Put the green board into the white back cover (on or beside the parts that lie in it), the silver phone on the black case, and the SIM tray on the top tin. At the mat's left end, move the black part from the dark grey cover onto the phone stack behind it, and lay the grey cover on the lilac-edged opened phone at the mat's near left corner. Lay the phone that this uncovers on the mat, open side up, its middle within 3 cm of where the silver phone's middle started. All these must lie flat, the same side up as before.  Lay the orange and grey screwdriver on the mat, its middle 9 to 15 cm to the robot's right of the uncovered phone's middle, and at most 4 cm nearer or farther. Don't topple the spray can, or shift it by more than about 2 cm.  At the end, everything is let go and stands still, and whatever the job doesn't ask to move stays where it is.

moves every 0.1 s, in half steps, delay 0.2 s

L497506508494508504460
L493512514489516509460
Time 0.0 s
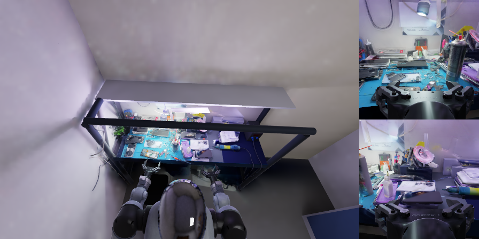C550 R562782372490529595599501510102e578756211 L454780380518528594598500481102e416754220

L484512525485522513460
L484516527481526515464
L480514531481528517476
L482516529481528515488e402472591
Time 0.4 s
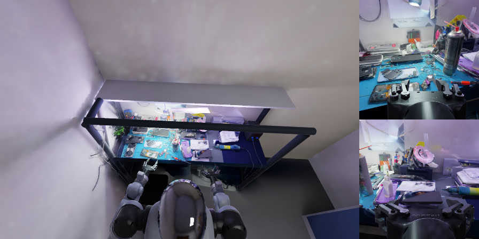C550 R562782372490529595599501510102e578756211 L453783383528539588595504468055e406754228

L480518529481526515500e400458597
L480520527481528517500
L482522527479528517500
L480522529479526517500
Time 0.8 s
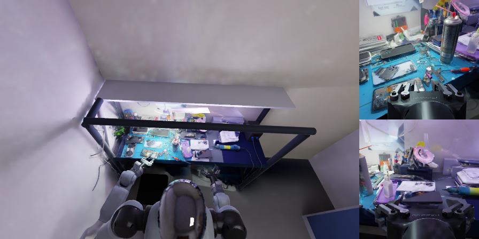C550 R562782372490529595599501510102e578756211 L450787388540554574585508448037e387748247

L480522529481526515500e431418611
L480524527479526515500e439412612
L476528528479526517500
L482524525481524515500
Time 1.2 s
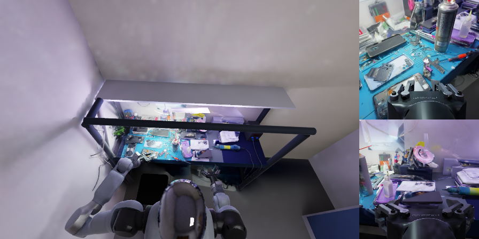C550 R562782372490529595599501510102e578756211 L448790393547569556571508430037e374736268

L483516519489514511500
L487512515490510507500e497474548
L493516510488514507500e499476552
L489510513492508507500
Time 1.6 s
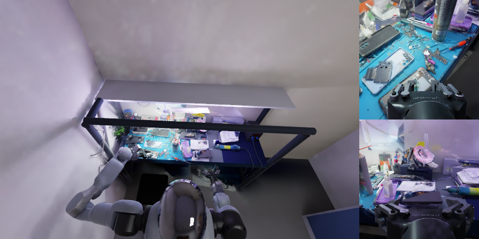C550 R562782372490529595599501510102e578756211 L446794397547578540559505420037e371729285

L493512510494506504500
L498514504492510505500
L497510508494508504500
L499510508494506504500e504488532
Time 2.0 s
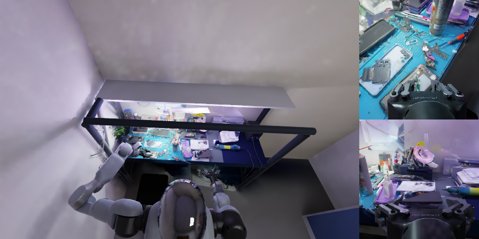C550 R562782372490529595599501510102e578756211 L445797399547582532553503415037e371727292

L500514506492508505500e506486536
L498512506492508505500
L496508506496504504500
hold
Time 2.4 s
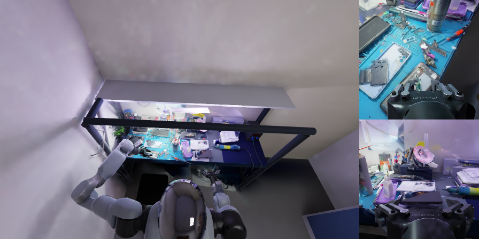C550 R562782372490529595599501510102e578756211 L445799400546585525548501412037e373725298

hold
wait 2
L500506502
L498510506
L498510506500498498500
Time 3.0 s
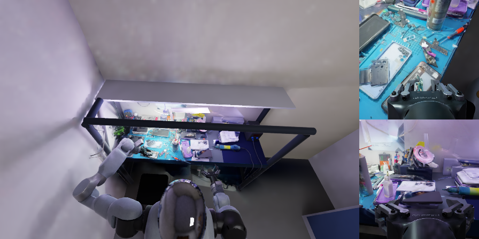C550 R562782372490529595599501510102e578756211 L444799400545586524547500412037e374725300

L496510506
L496512506
L496510506e496490506
L496514504e496488504
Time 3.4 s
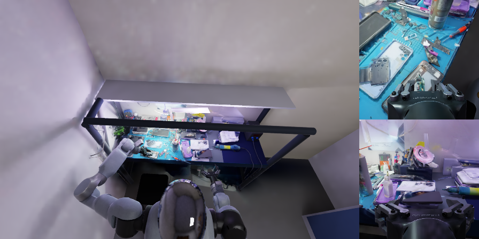C550 R562782372490529595599501510102e578756211 L444801401545586524547500412037e374726301

L494514502
L498512500
L500512500
L502514500
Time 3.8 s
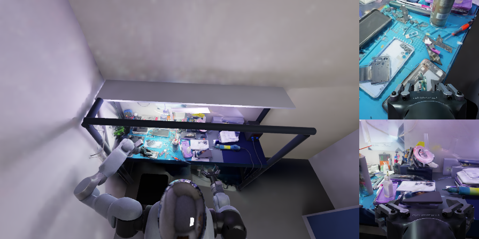C550 R562782372490529595599501510102e578756211 L443804402545586524547500412037e374725302

L498514498
L496512498e494488500
L494510496e492484501
L490508497
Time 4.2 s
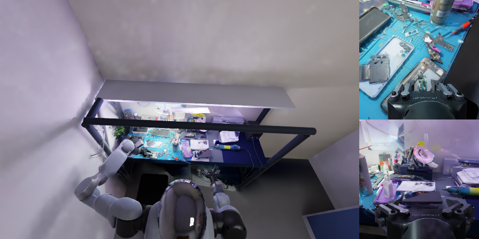C550 R562782372490529595599501510102e578756211 L444806402545586524547500412037e374726302

L490510497
L500500500
L500500500500500500500
hold
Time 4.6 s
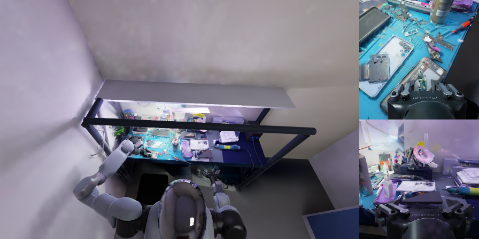C550 R562782372490529595599501510102e578756211 L443807402546585524547500412037e374724302

hold
hold
hold
L500500500500500500474
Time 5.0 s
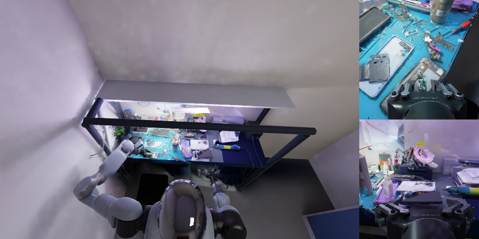C550 R562782372490529595599501510102e578756211 L443807402546585524547500412037e374724302

L500500500500500500474
L500500500500500500482
L500500500500500500493
L500500500500500500493
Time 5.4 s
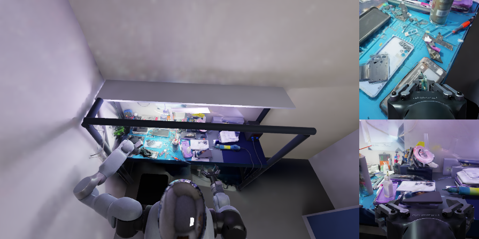C550 R562782372490529595599501510102e578756211 L443807402546585524547500412019e374724302

L500500500500500500493
L500494500e494482504
L500488500e492480505
L498476500
L504466500
L504476502
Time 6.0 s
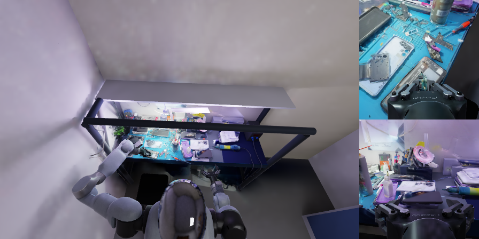C550 R562782372490529595599501510102e578756211 L442805402546586524547500412019e373721302

L506488504
L504496500
L504496500
L504496500
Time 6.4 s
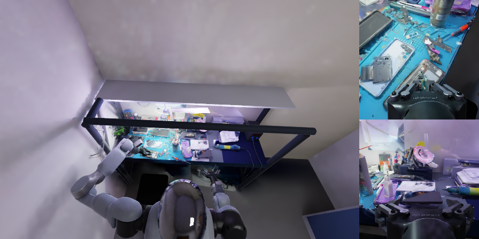C550 R562782372490529595599501510102e578756211 L443802402546586524547500412019e372720302

L504496500
L502496500
L502498500
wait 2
L505500518500496500490
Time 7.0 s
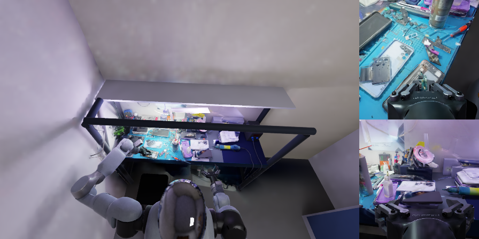C550 R562782372490529595599501510102e578756211 L443802402546585524547500412019e373721303

L512500535500494500490
L517500553500492500504
L514502559500490502500
L514504561500488502490
L514506561500488502490
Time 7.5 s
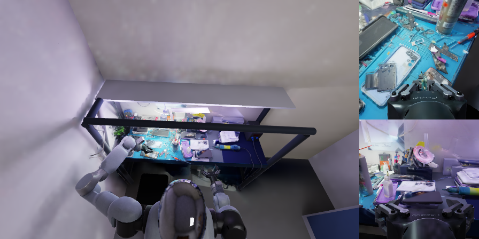C550 R562782372490529595599501510102e578756211 L446801409545585526551500414018e376723308

L514506559500490502504e529500546
L511504553500490502500e525492542
L502504534500494502500
L502508524498496502500
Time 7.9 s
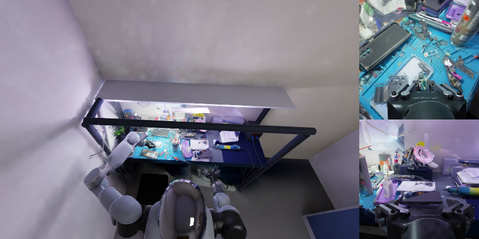C550 R562782372490529595599501510102e578756211 L451801421543585530557500418018e382725316

L502512524498494502500
L503508520
L499514510
L499518508
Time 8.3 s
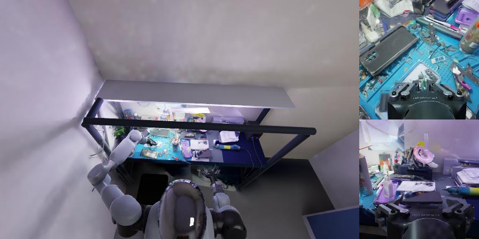C550 R562782372490529595599501510102e578756211 L452802427541586531560500420018e385724321

L498514504
L494516502500498500490
L494518500
L498518500500500500504e496486506
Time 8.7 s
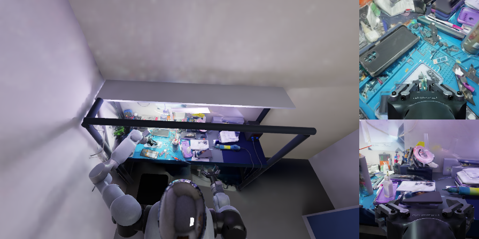C550 R562782372490529595599501510102e578756211 L453804428541586531560500420018e386724323

L500514502e497482508
L492516501500500504490
L492516501
L496510500500498500504
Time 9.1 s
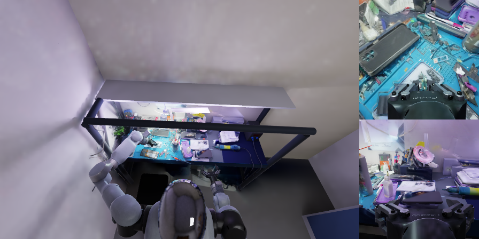C550 R562782372490529595599501510102e578756211 L453806428541586531560500420018e386722323

L496508500
L496504500500500500490
L496502502
L496502500500500502504
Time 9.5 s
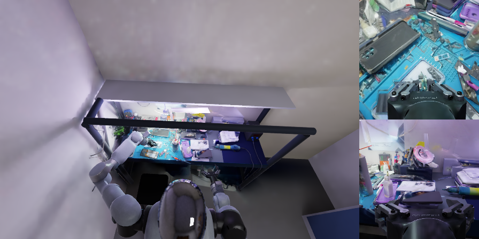C550 R562782372490529595599501510102e578756211 L452808428541586531560500420018e386723323

L498504500
L498502500500500502490
hold
L500500500500500500504
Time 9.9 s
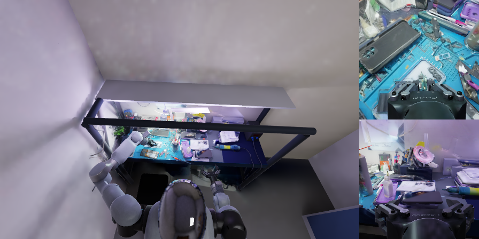C550 R562782372490529595599501510102e578756211 L452808428541586531561500420018e386723323

hold
L500496500500500500540
L500492500500500500540
L500472500500502500540
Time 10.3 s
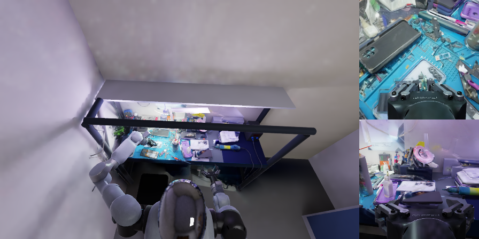C550 R562782372490529595599501510102e578756211 L452808428541586531561500420023e386722323

L500456500500502500536
L491454489500516502524
L482464473500530502513e482448505
L470484466500536504500e484450505
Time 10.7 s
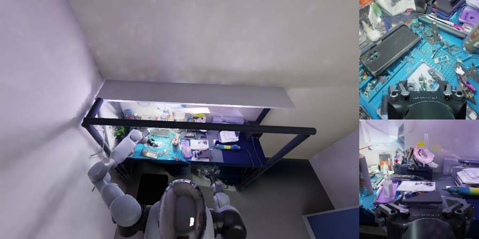C550 R562782372490529595599501510102e578756211 L452802428541586530558500419076e385720324

L462500464498536506500
L465508462496538506500
L464506464498538504500
L466506466498536504500
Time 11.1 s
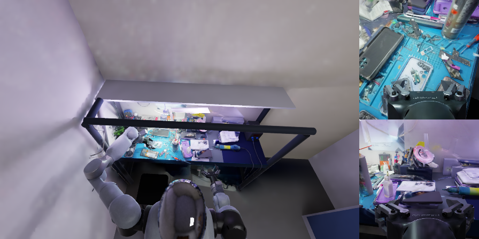C550 R562782372490529595599501510102e578756211 L447799420545587517534501406083e383712324

L466506464498536506500
L468504468498536504500
L472504470498530504500
L479504481500518504500
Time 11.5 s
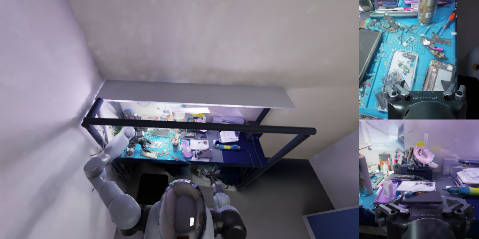C550 R562782372490529595599501510102e578756211 L441800412545589504505501400083e383710326

L485502483500516502500
L485502481498518502500
L487502489498512502500
L491502493500508500500
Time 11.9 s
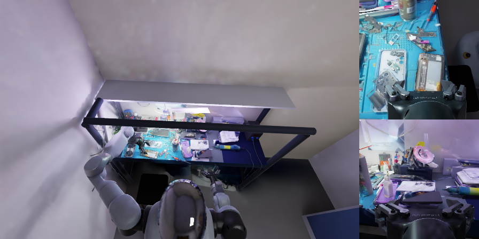C550 R562782372490529595599501510102e578756211 L437801407543590496489501401083e383709327

L489502491500510502500
L487504489498510502500e503480508
L491506491498508500500e503480510
L490510493500508502500
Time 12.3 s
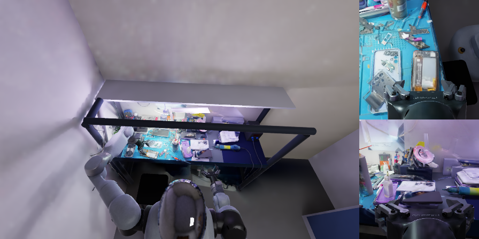C550 R562782372490529595599501510102e578756211 L435801405542590493481501402083e384708327

L494508494
hold
hold
hold
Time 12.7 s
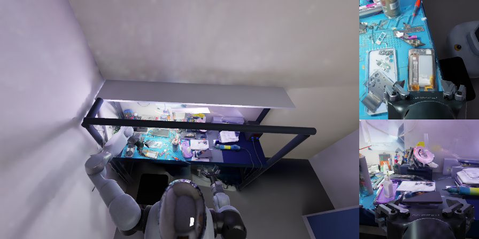C550 R562782372490529595599501510102e578756211 L434802404541591491477500403083e384706328

hold
L498506500
L498512500
L498514498
L498514498
L498516498
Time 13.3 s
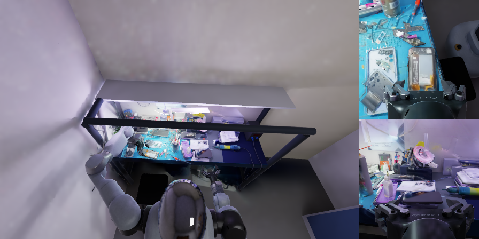C550 R562782372490529595599501510102e578756211 L434804404541591491477501403083e385706328

L498514498e505492508
L498514500e507490510
L498512502
L500512500
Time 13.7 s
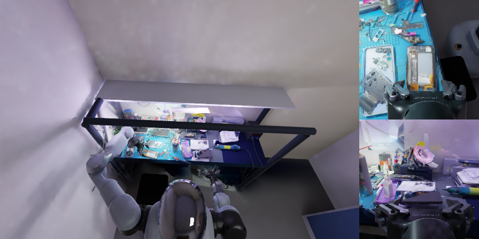C550 R562782372490529595599501510102e578756211 L434807403541591491477500403083e385706329

L500512500
L500512500
L500506500
hold
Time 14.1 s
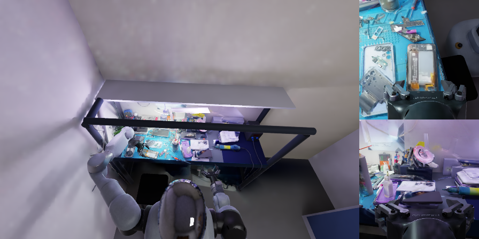C550 R562782372490529595599501510102e578756211 L434809404541591491477501403083e386706330

hold
hold
L500500500500500500472
L500500500500500500472
L500500498500500500481
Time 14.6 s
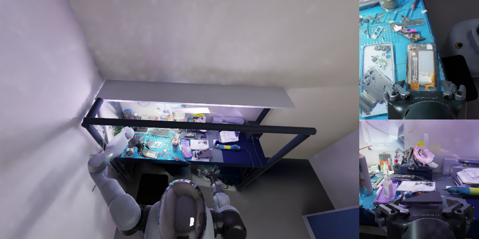C550 R562782372490529595599501510102e578756211 L434809404541591491477500403079e386707330

L500500498500500500484
L500500500500500500484
L500500500500500500484
L500494500e500484506
L500488500e500480504
L500476500
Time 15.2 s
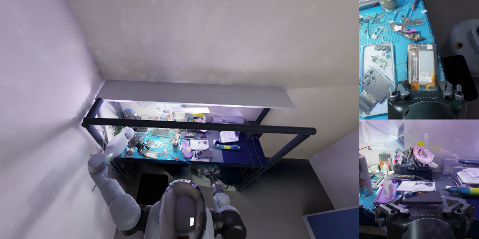C550 R562782372490529595599501510102e578756211 L434809403541591491477500403072e386706330

L502468500
L502476500
L504488502
L504496500
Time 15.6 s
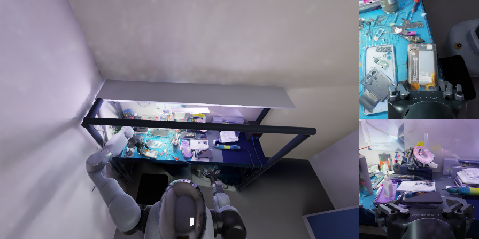C550 R562782372490529595599501510102e578756211 L433805403541591491477500403072e385703330

L502496500
hold
hold
hold
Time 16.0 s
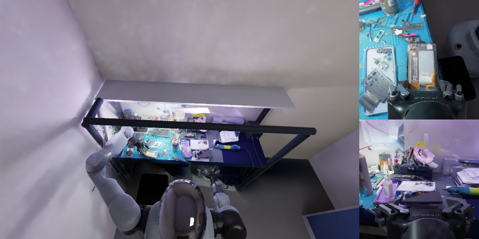C550 R562782372490529595599501510102e578756211 L434805403541591491477500403072e385703330

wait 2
L507496520500494500490
L515492539502486500490
L520486559504480500490
L520486565504476500490
L521486569506474502490
L521486569506476502490
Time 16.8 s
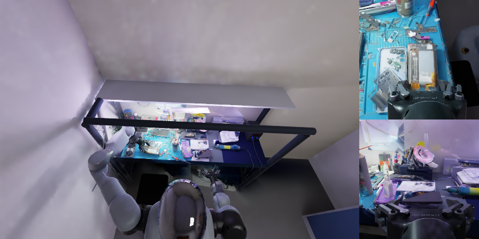C550 R562782372490529595599501510102e578756211 L437803411542591496488501401072e388703333

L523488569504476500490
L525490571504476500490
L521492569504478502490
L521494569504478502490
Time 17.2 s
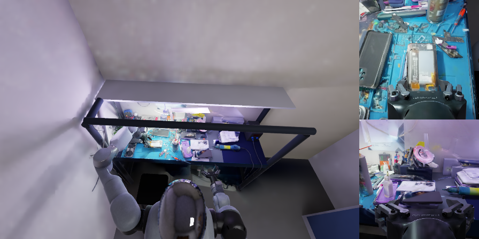C550 R562782372490529595599501510102e578756211 L442800425541591506505504400072e393703337

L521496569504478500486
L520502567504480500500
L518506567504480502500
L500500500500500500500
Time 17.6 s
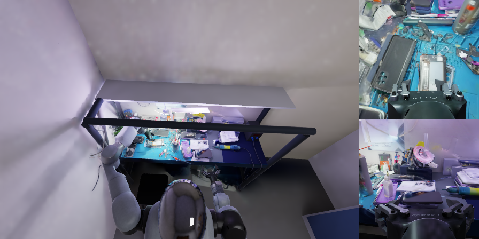C550 R562782372490529595599501510102e578756211 L448798439540590515520507402057e401704343

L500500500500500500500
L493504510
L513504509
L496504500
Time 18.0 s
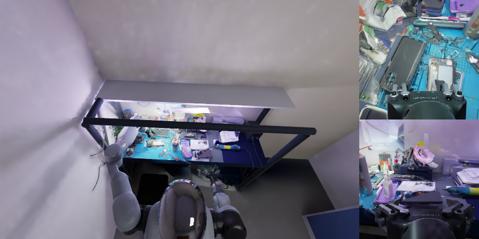C550 R562782372490529595599501510102e578756211 L450798444540590517525508403056e405705345

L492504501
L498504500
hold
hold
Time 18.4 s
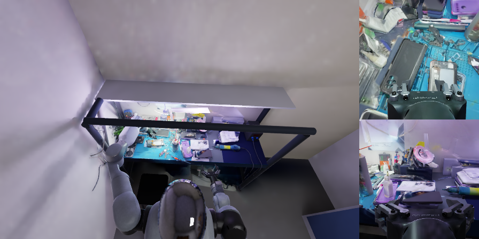C550 R562782372490529595599501510102e578756211 L451798444539590518525508404056e406705346

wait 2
L491504483496506500527
L482506463494510500527
L475504460494510500519
L482504463494510500505
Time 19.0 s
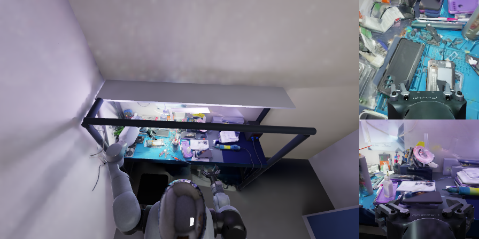C550 R562782372490529595599501510102e578756211 L450799442540591515522507403071e406705346

L494502474496508500500
L495500478496506500500
L491500481496506498500
L495498488
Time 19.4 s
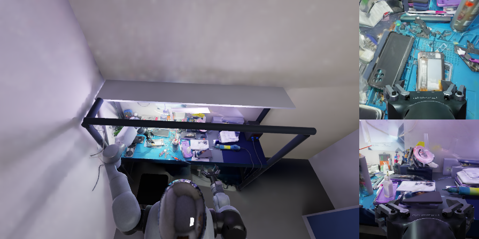C550 R562782372490529595599501510102e578756211 L447800436540591510518504402083e403705344

L493500490500502500500
L493502486498504500500
L495502486
L497506488
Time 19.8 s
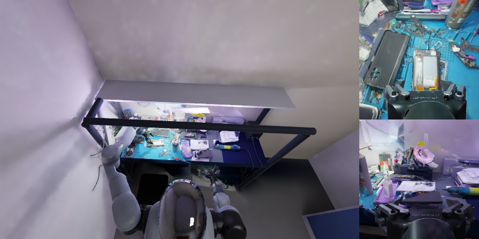C550 R562782372490529595599501510102e578756211 L445800433541591508514502401083e401705343

L495510488498504500500
L497508492
hold
hold
